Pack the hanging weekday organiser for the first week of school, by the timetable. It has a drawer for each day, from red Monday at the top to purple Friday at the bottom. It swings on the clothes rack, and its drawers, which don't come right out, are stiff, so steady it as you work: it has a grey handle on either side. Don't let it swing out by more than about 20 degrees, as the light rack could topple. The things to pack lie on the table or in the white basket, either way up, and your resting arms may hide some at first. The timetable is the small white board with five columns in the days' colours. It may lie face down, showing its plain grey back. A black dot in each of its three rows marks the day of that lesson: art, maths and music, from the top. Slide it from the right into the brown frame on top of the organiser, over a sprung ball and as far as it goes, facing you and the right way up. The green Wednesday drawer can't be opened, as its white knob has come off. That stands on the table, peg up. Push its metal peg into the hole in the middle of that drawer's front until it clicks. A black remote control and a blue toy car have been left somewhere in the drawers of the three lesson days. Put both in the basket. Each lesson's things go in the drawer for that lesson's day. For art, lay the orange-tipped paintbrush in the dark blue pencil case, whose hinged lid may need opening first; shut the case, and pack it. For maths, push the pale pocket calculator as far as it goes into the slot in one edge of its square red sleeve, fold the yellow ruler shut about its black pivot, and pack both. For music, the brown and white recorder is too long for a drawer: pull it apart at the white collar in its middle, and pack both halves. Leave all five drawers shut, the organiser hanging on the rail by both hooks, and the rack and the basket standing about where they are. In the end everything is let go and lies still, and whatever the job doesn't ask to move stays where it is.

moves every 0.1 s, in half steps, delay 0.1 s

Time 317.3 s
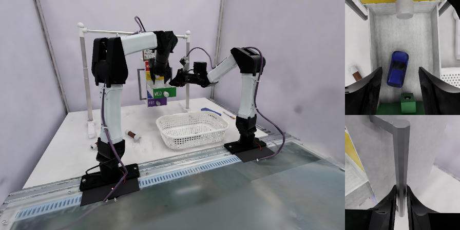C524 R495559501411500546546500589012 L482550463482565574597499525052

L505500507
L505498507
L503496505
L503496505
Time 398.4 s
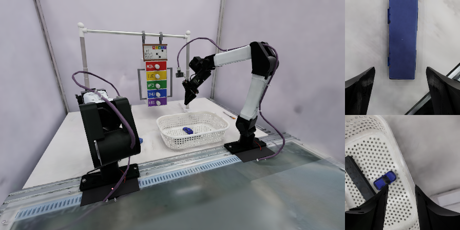C524 R519579464432573502515512598038 L442600401531575559588500453074

R592504528502536488500
R595510528502536488500
R608514531500540487500
R595512528503536487500
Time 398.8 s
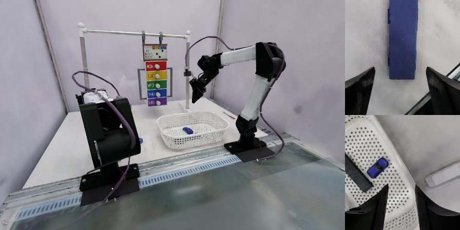C524 R531579468435575511530512595038 L442600401531575559588500453074

R589514528503534487500
R590520529503532487500
R604526535502538486500
R590522529503532487500
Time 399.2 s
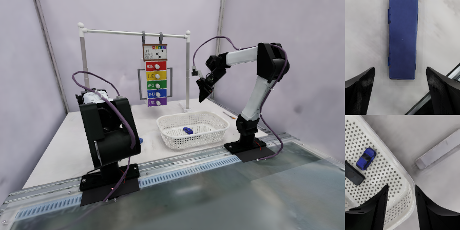C524 R543580473440577519544513589038 L442600401531575559588500453074

R585522530504530485500
R585526530506530487500
R597532537504536485500
R583530531504532485500
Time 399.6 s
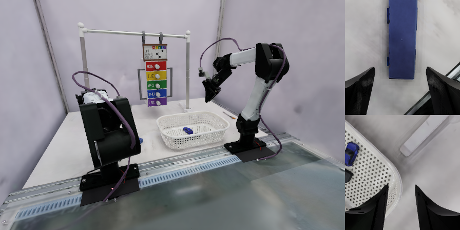C524 R553582477445579526557512581038 L442600401531575559588500453074

R579530540506530487500
R576538546506530487500
R588548557504536485500
R579544549504532485500
